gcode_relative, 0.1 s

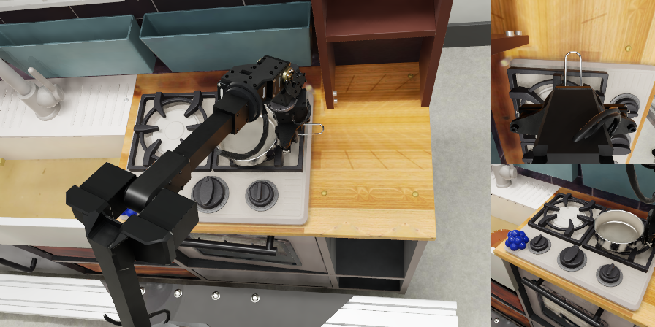R 345 -138 51, 1 -1 -100, -100 -5 -1, 21. Camera 3 -249 717, 38 23 -89, 9 -97 -22

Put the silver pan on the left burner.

G91 G1 X0.7 Y-0.1 Z3.1 A-0.1 B-0.1 C0.4 S0.0
